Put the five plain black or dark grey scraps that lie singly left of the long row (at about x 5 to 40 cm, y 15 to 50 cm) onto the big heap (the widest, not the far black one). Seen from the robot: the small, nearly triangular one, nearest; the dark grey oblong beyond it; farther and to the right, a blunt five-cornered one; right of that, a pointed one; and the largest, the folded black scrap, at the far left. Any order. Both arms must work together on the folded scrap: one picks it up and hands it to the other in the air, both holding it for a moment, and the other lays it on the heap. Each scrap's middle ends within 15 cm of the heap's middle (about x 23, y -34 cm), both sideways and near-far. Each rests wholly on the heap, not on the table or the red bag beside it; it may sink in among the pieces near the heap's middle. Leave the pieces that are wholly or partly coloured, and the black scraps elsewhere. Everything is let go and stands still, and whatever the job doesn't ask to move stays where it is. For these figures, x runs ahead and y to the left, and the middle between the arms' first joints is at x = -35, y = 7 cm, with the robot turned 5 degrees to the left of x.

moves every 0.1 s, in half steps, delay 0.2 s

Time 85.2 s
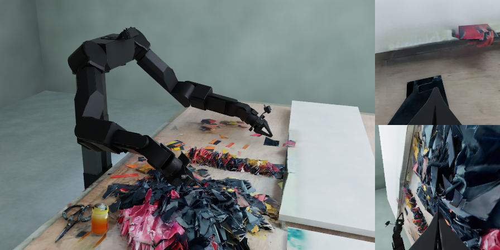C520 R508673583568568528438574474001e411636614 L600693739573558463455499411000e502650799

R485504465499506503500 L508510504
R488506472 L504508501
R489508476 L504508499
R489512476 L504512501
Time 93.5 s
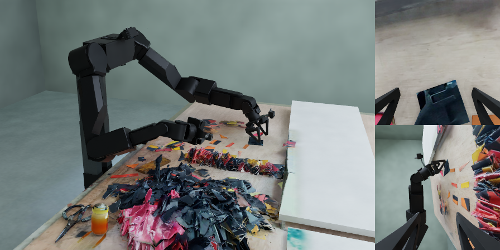C520 R521663681567527569481596480050e414666642 L591697743540589479451501413099e507644798

R518502515 L500508500503500509500
R517502517502498499500 L500506500503500509500
R514498514 L500506500500498506500
R512496509 L498506501
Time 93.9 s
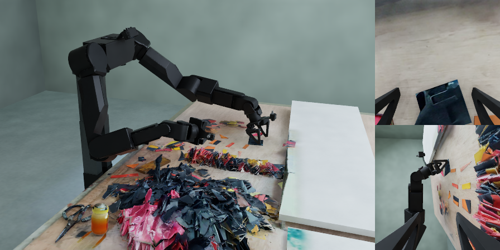C520 R523664683566527570482596481050e416666643 L591699744534592481450500413099e509641795

R508496504 L496506501
R508496505 L498504501
R506496504 L496504501
R503498503 L496502501
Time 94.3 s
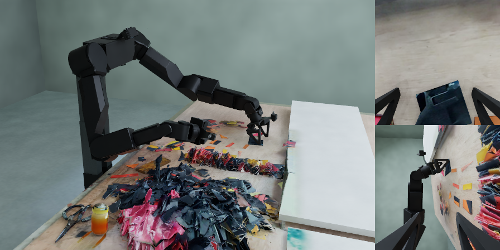C520 R524664684566526570482597481050e417666643 L591699744533593481450500413099e510640794

hold
hold
hold
hold
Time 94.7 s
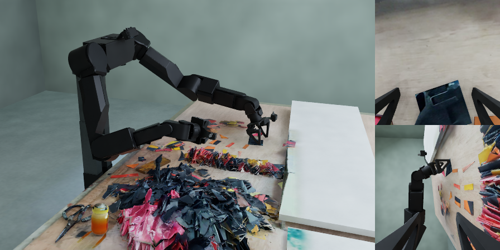C520 R525663684566526571482597481050e418666644 L590700744532593481451499413099e509641794

L493500505500496500500
L485500505500492500500
L477502502499494498500
L476506509500492500500
L488506513502494499500
L498502507
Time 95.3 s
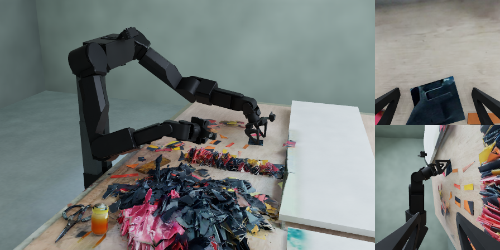C520 R525663684566526571482597481050e418667644 L587700743533593483455499411099e508643795

L505504507
L503508508
L501512508
L500512506
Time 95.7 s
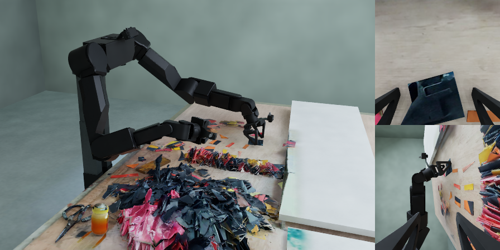C520 R525663684566526571482597481050e418667644 L586700743533593483456499410099e507645796

L499518509
L497518510
L492520507
L489522506
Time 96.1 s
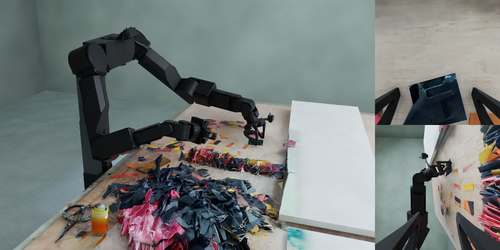C520 R525663684566526571482597481050e418667644 L587701744534593483456499410099e506645796

L488526507
L488524507
L488524507
L488524507
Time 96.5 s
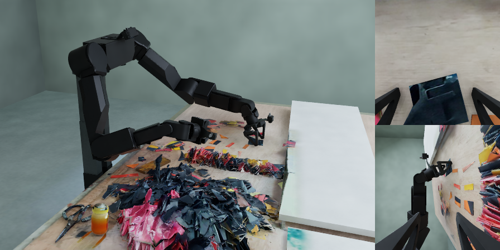C520 R525663684566526571482597481050e418667644 L587702744535592483456500410099e506645796

L488526507
L488524507
L488524507
L488524507
L486524507
R503502501 L486526507
R505502502499498498500 L486526507504500501500
R509506507 L486526507504500501460
R512508509497498499500 L486526507505500502460
R514510514497496499500 L490524512505498502460
R516510515 L490524514503498503460
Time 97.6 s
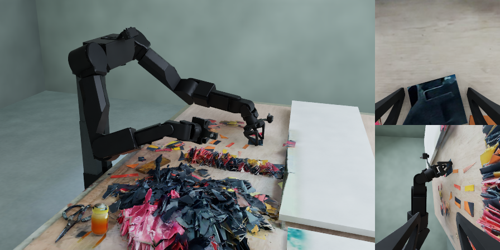C520 R526664685566525571484597480050e419666644 L587702743536592482456500410080e506646796

R518510515498498501500 L490524514504498505460
R518512515498496501500 L490524514504498505460
R518510515 L490504512
R518512515497498499500 L490484512
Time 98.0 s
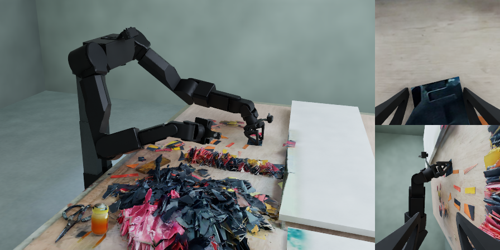C520 R529665688564526572485596478050e422666645 L587702743536592482456500410074e506646796

R517512517 L491474505
R517514517498496501500 L499464503
R518512515 L495450493498508494490
R517510513497498499500 L493434479495516491490
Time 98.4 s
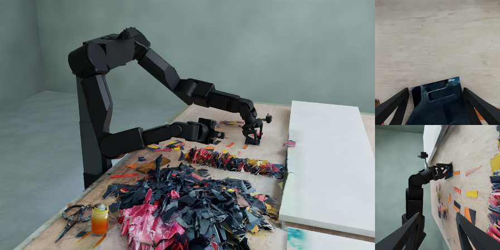C520 R532667691563526573487596477050e426666647 L584701744532594485457501410074e505647798

R516512515497498499500 L485432469490528489490
R517514517498496501500 L479438465486534490490
R519512517 L472448470488536491490
R520510514497498499500 L472452470488534491490
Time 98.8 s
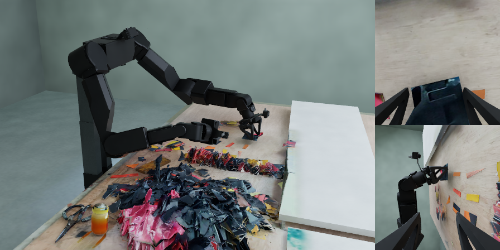C520 R536668694562527574488596475050e430665649 L580693741532592478445499417074e504647801

R516512515 L471454466488536491490
R516514515498496501500 L467458463488536491490
R516512515 L467460463488534491490
R518512515496498501500 L464464464488536491490
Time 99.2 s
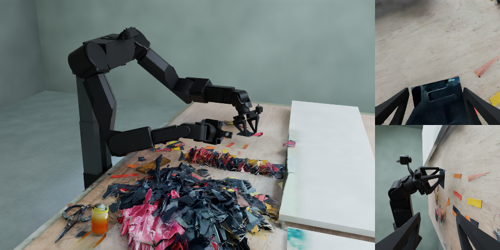C520 R539670698561527575490596473050e434665650 L573687734527589463426495433074e503647806

R516512515496498499500 L463468462491536493490
R517512517 L463470462491536493490
R518512515498498501500 L464468460488536491490
R518512515498496501500 L466466459488536491490
